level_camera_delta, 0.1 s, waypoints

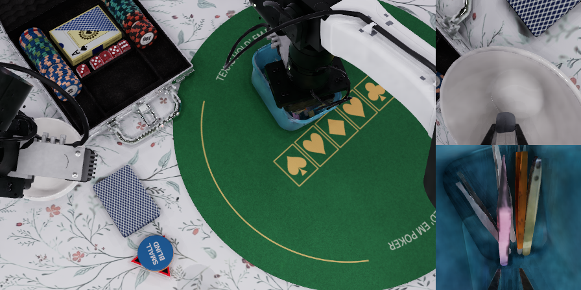R 165 833 392, 8 100 -5, 96 -7 27, 16. L -213 817 295, 19 94 28, -10 30 -95, 17. Camera 879, 5 93 36, 100 -5 0

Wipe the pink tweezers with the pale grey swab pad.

R499498501501500501499 L500500500500500500499
